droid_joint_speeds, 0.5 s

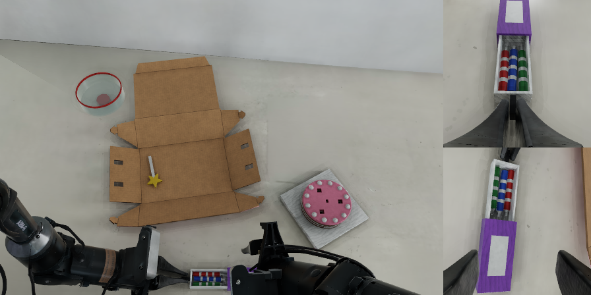R joints 56 78 -27 10 11 -58, 158 -58 84, 26 43 -86, 92 16 36, 61. L joints -23 112 -12 59 -56 6, 147 68 24, 7 -79 -60, -100 -9 0, 5. Camera 21 -21 713, 51 5 -86, 9 -100 0

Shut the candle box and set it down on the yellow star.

[-0.29, 0.16, -0.15, 0.52, 0.40, -0.51, 0.37, 0.00, 0.00, 0.00, 0.00, 0.00, 0.00, 0.99]
